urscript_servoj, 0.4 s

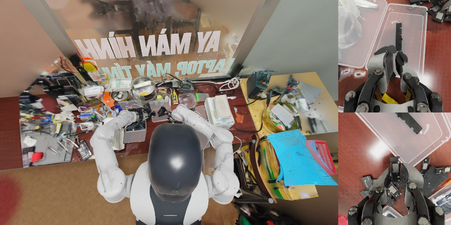R joints -19 -72 10 -73 -28 -5 66, 486 -10 54, 18 26 -95, 87 -50 2, 17. L joints 10 -61 39 -50 23 -33 34, 529 124 46, 30 -84 -46, -94 -34 0, 0. Camera 13 7 1237, 41 0 -91, 1 -100 1
servoj([-0.3314, -1.2507, 0.1713, -1.2664, -0.4916, -0.0891, 1.1593]) # right
rq_move(219) # right
servoj([0.1672, -1.0696, 0.6783, -0.8736, 0.3967, -0.5701, 0.5997]) # left
rq_move(255) # left

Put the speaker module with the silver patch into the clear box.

servoj([-0.3406, -1.3995, 0.2190, -1.0608, -0.5016, 0.0994, 1.0996]) # right
rq_move(253) # right
servoj([0.1650, -1.0687, 0.6815, -0.8771, 0.3972, -0.5729, 0.5919]) # left
